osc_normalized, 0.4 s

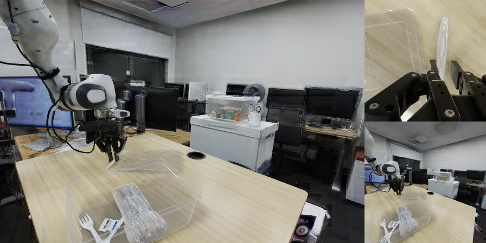R 539 44 20, 6 -11 -99, -48 87 -12, 24. Camera 141 -597 353, 79 57 -22, 59 -80 5

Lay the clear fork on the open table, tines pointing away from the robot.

[-0.001, -0.003, -0.033, 0.000, 0.000, 0.000, 0.45]
